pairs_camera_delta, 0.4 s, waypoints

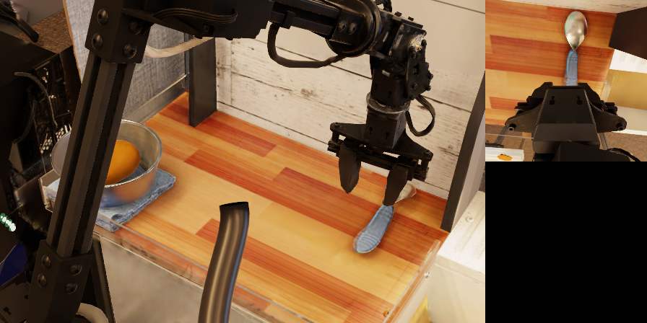R 127 22 738, -3 79 62, 89 31 -35, 36. Camera 551, 0 -78 -63

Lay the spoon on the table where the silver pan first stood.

position x=+8 y=+44 z=+31 rotation rx=+0.7 ry=+1.0 rz=-0.9 grip=+1
